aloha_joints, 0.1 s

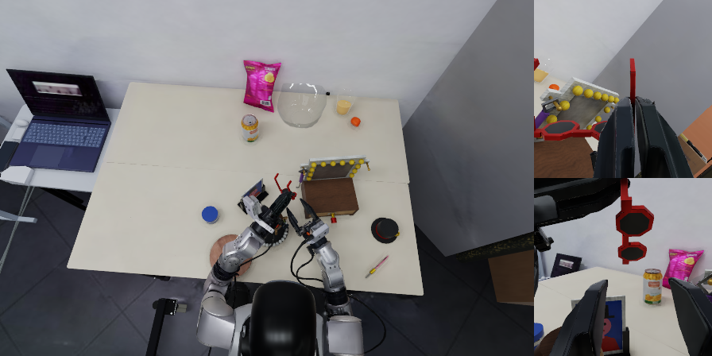R joints -10 -11 10 -27 18 9 18, 320 -33 208, 75 60 29, 63 -78 0, 44. L joints -30 14 -11 -35 -79 25 26, 328 -6 282, 77 -58 26, -57 -46 68, 3. Camera 56 42 1001, 40 2 -92, 7 -100 1
[-0.526, 0.237, -0.184, -0.611, -1.371, 0.441, 0.456, 0.04, -0.174, -0.199, 0.183, -0.463, 0.318, 0.149, 0.316, 0.54]

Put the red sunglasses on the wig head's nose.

[-0.520, 0.233, -0.187, -0.612, -1.370, 0.437, 0.448, 0.00, -0.178, -0.198, 0.187, -0.468, 0.313, 0.151, 0.311, 0.54]
